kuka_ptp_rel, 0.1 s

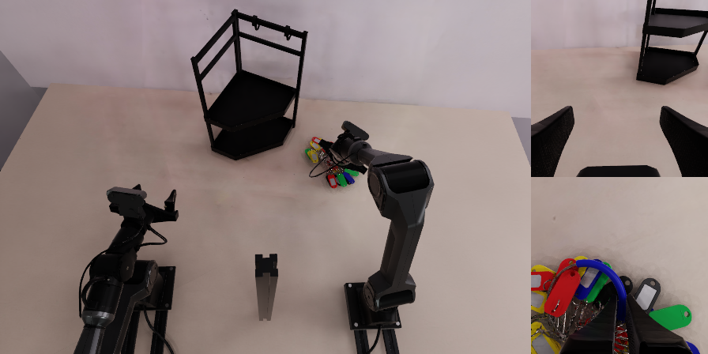R joints 10 116 -66 -39 26 81, 432 -230 33, 43 -16 -89, -53 -84 -11, 7. L joints -1 10 -4 -7 21 8, 201 284 165, 92 -6 -38, -7 -100 -1, 88. Camera -162 -24 911, 50 3 -87, 8 -100 1

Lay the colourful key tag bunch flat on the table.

R: PTP_REL {A1 1.46, A2 -1.78, A3 1.59, A4 3.33, A5 -1.13, A6 -7.34}
R: GRIP(0.0)
L: PTP_REL {A1 -3.11, A2 7.30, A3 -3.80, A4 -2.20, A5 1.35, A6 2.64}
L: GRIP(70.4)
